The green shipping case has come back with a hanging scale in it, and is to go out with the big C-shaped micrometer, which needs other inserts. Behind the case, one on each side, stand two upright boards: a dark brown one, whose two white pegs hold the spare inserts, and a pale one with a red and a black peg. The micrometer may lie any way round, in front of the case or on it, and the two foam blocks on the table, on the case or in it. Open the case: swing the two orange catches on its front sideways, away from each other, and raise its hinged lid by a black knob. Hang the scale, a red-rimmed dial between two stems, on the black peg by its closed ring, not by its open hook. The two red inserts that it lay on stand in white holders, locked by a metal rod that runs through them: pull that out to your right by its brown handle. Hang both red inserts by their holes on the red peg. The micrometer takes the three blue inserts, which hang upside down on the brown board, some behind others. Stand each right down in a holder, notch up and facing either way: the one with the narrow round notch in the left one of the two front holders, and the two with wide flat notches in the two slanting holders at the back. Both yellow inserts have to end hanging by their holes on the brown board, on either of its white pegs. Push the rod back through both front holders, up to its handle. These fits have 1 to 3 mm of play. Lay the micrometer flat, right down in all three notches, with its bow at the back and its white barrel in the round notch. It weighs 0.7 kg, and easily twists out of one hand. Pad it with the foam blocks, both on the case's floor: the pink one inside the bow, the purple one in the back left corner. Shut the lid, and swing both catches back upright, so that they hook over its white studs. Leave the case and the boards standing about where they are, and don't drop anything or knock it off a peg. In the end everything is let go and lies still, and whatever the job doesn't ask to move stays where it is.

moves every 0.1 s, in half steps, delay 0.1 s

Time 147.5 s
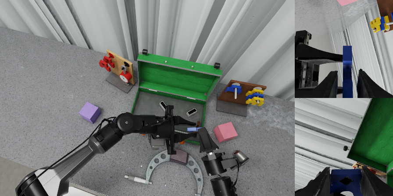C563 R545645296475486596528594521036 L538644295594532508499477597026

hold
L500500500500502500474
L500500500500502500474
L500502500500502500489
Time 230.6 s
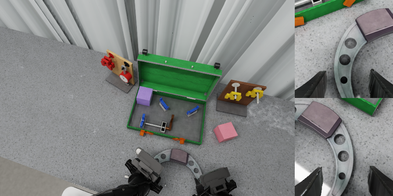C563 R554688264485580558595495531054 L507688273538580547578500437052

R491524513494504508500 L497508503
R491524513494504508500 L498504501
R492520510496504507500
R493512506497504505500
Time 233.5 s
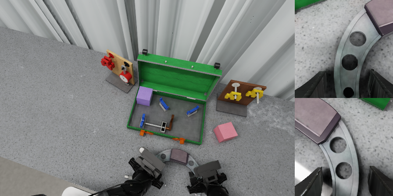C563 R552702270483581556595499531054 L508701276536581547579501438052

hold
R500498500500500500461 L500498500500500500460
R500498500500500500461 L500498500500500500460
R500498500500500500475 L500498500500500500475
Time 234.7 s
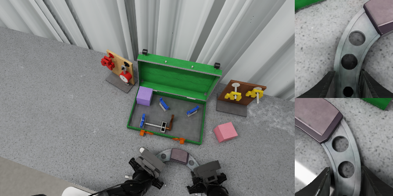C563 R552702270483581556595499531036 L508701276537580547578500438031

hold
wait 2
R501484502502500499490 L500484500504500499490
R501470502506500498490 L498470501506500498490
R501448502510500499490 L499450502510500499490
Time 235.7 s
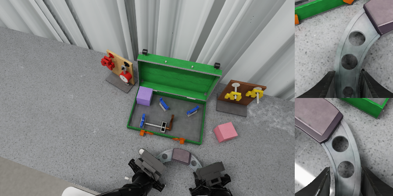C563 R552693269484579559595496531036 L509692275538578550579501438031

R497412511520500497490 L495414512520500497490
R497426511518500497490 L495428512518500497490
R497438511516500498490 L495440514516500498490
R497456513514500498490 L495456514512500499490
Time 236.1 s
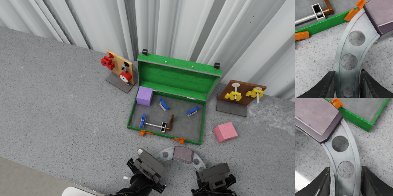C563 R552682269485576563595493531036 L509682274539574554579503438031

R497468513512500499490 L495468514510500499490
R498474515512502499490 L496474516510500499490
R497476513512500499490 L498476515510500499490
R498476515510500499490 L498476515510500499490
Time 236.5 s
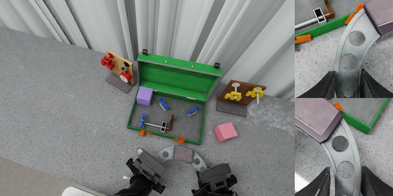C563 R552681268485576564595492531036 L509680274540574555579504438031

R498478515510500499490 L497476513510500499490
R497480513510500499490 L497480513508500500490
R499486511508500500490 L498486509506500500490
R500490506 L500492506
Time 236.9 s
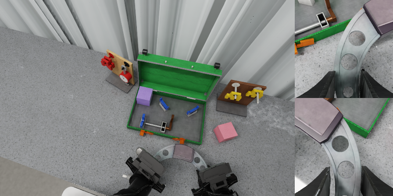C563 R552679270485574566595491531036 L508678275540572557579506438031

R499494504 L501496504
R501496502
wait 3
R501498510 L500500508
R501498518 L500498516
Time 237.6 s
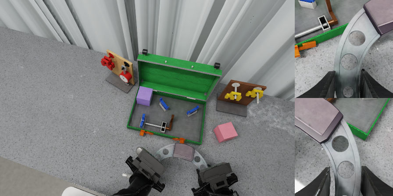C563 R552678270485573567595491531036 L508677276540571558579507438031

R504496538 L503496536
R506496554 L506498552
R509496572 L508498570
R511498582 L511500582
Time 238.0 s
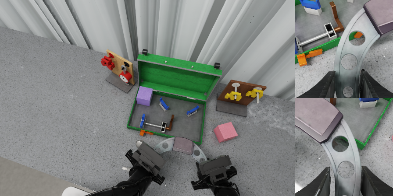C563 R552676277485572568595491531036 L508675283539570559579508439031

R512498586 L513500588
R514496585 L513498588
R514494585 L513496588499502498490
R516490585500502500490 L515494589
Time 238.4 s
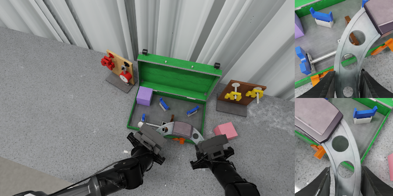C563 R552675292485572568594490531036 L509674298537571559579509440031

R518488582 L517492589501504496490
R520484582 L519488588500504494490
R520480582 L521484587500504492490
R522476581 L523480587502506491490
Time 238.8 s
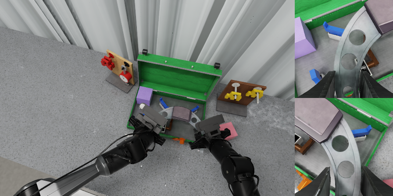C563 R553676306485573567594490532036 L509675311535572559580510441031

R520474575 L522480583502506491490
R521472571 L522478577501506489490
R521480555499504504490 L523484562497506490490
R519486540497504505490 L523490548497506490490
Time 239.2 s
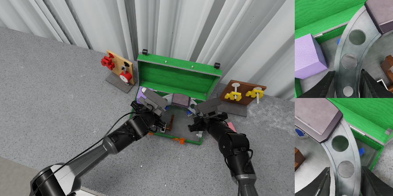C563 R554677321485574566594491532036 L510675326534574558580510441031

R520496520493504504490 L522502527493506489490
R518504506489504505490 L522510513491506490490
R517504495489504507490 L524508504491506490490
R518502491489504507490 L523506500491506490490
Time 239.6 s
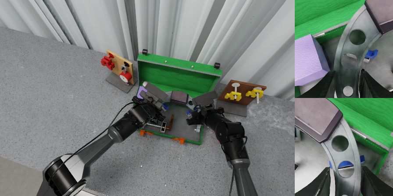C563 R554684328484579559594495533036 L510682333531580551580507440031

R518488491495504505490 L522494498494506487490
R518478491499504504490 L522484498498506486490
R518464491503504503490 L522472498502506485490
R519458493505504503490 L522464498506504484490
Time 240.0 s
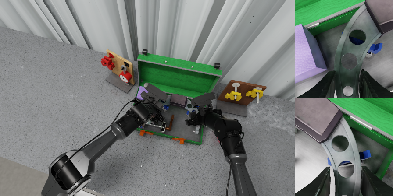C563 R554689327483582554595499533036 L510687333529584546580505440031

R520456490505504503490 L522464498506504484490
R520456490505504503490 L524464498506504484490
R520456490507504502490 L524464498506504484490
R520456490507504502490 L524464498506504484490
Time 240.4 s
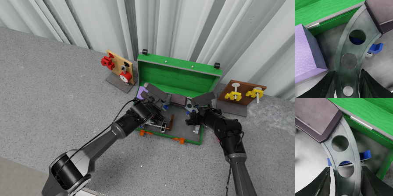C563 R554690327482583554595499533036 L510688333529584546579505440031

R518458491507504502490 L522466498506504484490
R513464494505502503490 L516470500505502486490
R506474498 L509478502504500491490
R500486500 L502488501
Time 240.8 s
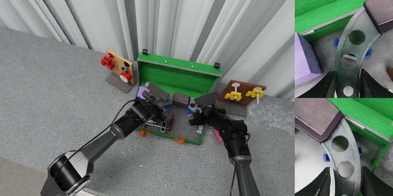C563 R556686326483582555595498532035 L513684332535582546578502438031

R498494501 L499496502
R496496501
R496496501
R498498501
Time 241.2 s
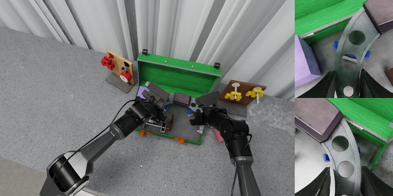C563 R557685326483582555595498532035 L513683332536581547578502437031

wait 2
R496508501 L499510502
R496518501 L499520504
R496526501 L497528505
R496532499 L497532505
R496530501 L497532505
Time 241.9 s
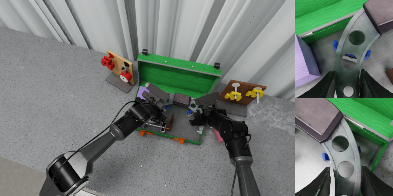C563 R557687326483582555595499532035 L513685332536581547578502437031

R496530501 L498532507
R497526503 L498530507
R497526503 L498530507
R496524501 L498526507
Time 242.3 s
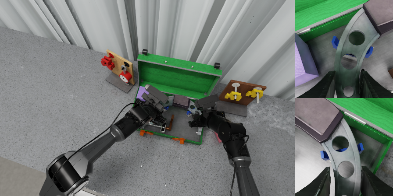C563 R557690326482581556595499532035 L513688332537580547578502437031

R496526499 L497528503
R496522499 L497524503
R496518501 L497520505
R496516501 L497518505
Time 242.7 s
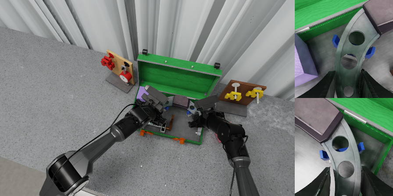C563 R556691326482581556595499531035 L513690332537580547577502437031

R496516501 L497518505
R496516501 L497518505
R496516501 L497518505
R496514499 L497516503
R496510499 L496514501
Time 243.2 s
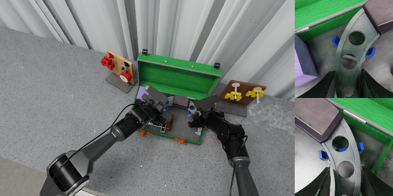C563 R557692326482581556595499531035 L513690333537580547578502437031

R496506499 L496508501
R495504497 L496506501
R497504497 L498506501
R497504497 L498506501
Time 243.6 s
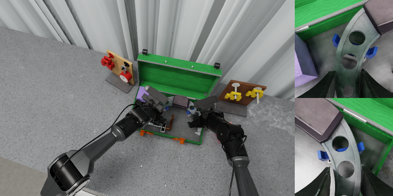C563 R557693327483581556595499531035 L513691333537580547578502437031

R497504497 L498504501
R497502497 L498504499
R497502497 L498504499
R497502497 L498504501
R497502497
R497502497
R497502497
R498502499
hold
R498502499
R498502499
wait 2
R499502498500500500521 L498502501500500500522
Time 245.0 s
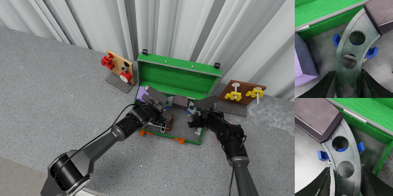C563 R557693327483581556595499531035 L513691333536580547578501438031

R499502498500500500521 L499502498500500500522
R499502498500500500515 L501502498501504502515
R499508498 L513502488503512505500
R498510499 L515500488503514505500
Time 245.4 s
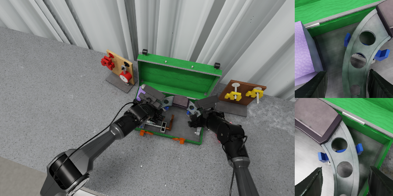C563 R557691327483580557596500529055 L511691335535580548582498443051

R498510499 L513500488503510503500
R497510497 L513500488502508501500
R498510499 L510502491
R498508499 L508502492
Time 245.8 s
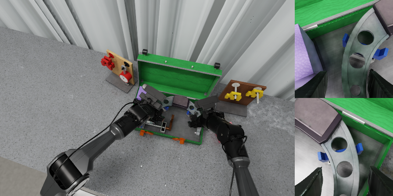C563 R557692327483580557596499530055 L511691335535580548580501440051

R498504499 L505500495
R498504499 L504498499
R499474496 L501466498
R500444494 L498438494
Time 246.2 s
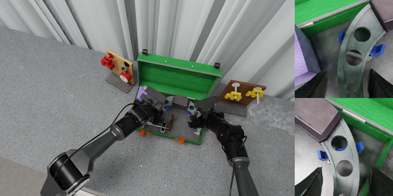C563 R557692326483580557595499530055 L511692334535581547579502439051

R527430470502500501538 L490406501508506483500
R554428446505502503538 L480386510514512467500
R589442422509504504523 L469376525530512451500
R604458408512506507505 L459372542546506438500
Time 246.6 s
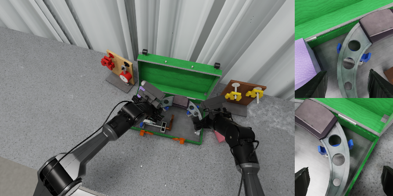C563 R562682322483579559595497530089 L511679333546574549575497434051

R611470402514506507500 L457372549559490443500
R610472407517506508500 L458370553567474449500
R591486428515504509500 L456370553569460457500
R572502450511502510500 L453370550571454463500
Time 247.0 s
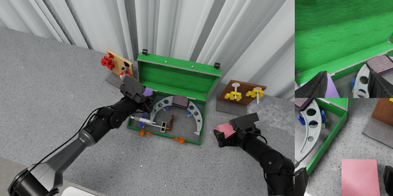C563 R581676305484574566596497527092 L504660340560541569577495436051

R532522479505500509500 L455378547561444473500
R504534501501500510500 L452384544553436480500
R489526507499500511500 L457408547538438488500
R489520507499500511500 L464434551525444493500
